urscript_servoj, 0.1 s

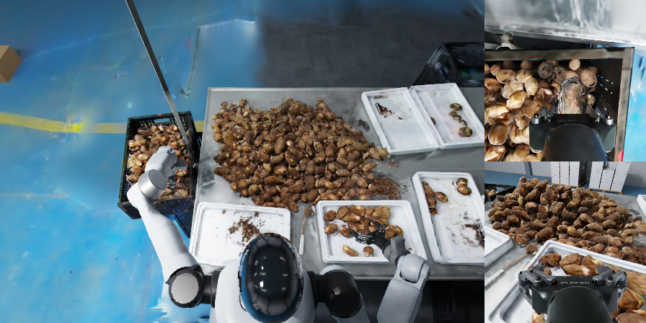R joints -109 63 84 113 15 -27 -64, 308 -459 144, 75 31 -58, 38 -92 0, 102. L joints 153 56 -53 -49 -51 4 50, 573 453 -5, 0 9 -100, -100 -9 -1, 40. Camera -93 42 1402, 50 2 -86, 1 -100 -2
servoj([-1.8938, 1.1051, 1.4720, 1.9794, 0.2613, -0.4721, -1.1241]) # right
rq_move(0) # right
servoj([2.6730, 0.9857, -0.9229, -0.8613, -0.8963, 0.0650, 0.8806]) # left
rq_move(154) # left

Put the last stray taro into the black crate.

servoj([2.7865, 1.0101, -0.9567, -0.7617, -0.9078, 0.0417, 0.8567]) # left
rq_move(255) # left
